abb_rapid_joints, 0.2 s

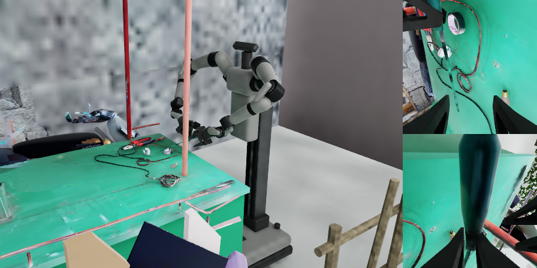R joints -53 67 -83 -111 -79 -27 11, 310 -94 104, 11 74 -66, -23 67 71, 10. L joints -60 56 -95 -115 -50 1 -2, 345 6 122, 36 -72 -60, -11 61 -79, 41. Camera 1312 1494 817, -53 -78 -34, -83 56 0
T_ROB_R: MoveAbsJ [-52.7,66.8,-83.0,-111.1,-78.6,-26.8,11.3], vmax, fine, tool0;
T_ROB_R: g_MoveTo 10.5;
T_ROB_L: MoveAbsJ [-59.7,55.7,-95.3,-115.3,-49.8,1.1,-1.6], vmax, fine, tool0;
T_ROB_L: g_MoveTo 41.4;

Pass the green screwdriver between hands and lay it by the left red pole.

T_ROB_R: MoveAbsJ [-52.2,66.1,-82.6,-110.8,-78.6,-26.7,12.1], vmax, fine, tool0;
T_ROB_R: g_MoveTo 0.0;
T_ROB_L: MoveAbsJ [-59.1,54.8,-94.9,-115.5,-49.5,1.8,-1.2], vmax, fine, tool0;
T_ROB_L: g_MoveTo 42.3;
